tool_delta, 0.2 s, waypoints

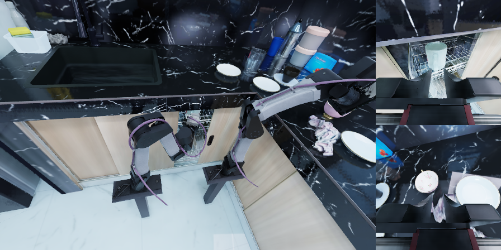R 651 319 463, 90 36 26, 21 17 -96, 30. L 93 603 616, 17 -16 97, 99 1 -17, 33. Camera 416, 8 72 69, 99 -11 0

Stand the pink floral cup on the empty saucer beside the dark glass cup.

R499501507499498501501 L500500500500500500501
